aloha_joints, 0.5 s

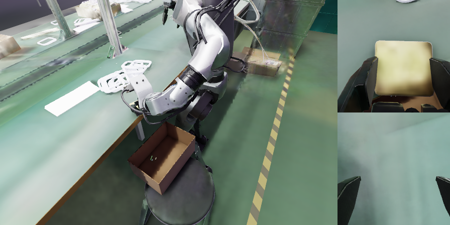R joints -53 -83 35 -28 40 37 61, 227 -121 100, 2 53 -85, 100 -5 -1, 81. L joints 54 41 33 14 -42 -26 -63, 41 346 13, 73 -29 -62, -38 -93 -1, 54. Camera -294 632 424, 41 -54 -73, -82 -57 -4
[0.942, 0.722, 0.582, 0.244, -0.741, -0.459, -1.102, 0.66, -0.925, -1.443, 0.612, -0.487, 0.704, 0.646, 1.065, 0.99]

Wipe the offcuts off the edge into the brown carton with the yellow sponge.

[0.963, 0.715, 0.594, 0.246, -0.752, -0.434, -1.085, 0.15, -0.925, -1.443, 0.612, -0.487, 0.704, 0.646, 1.065, 1.00]
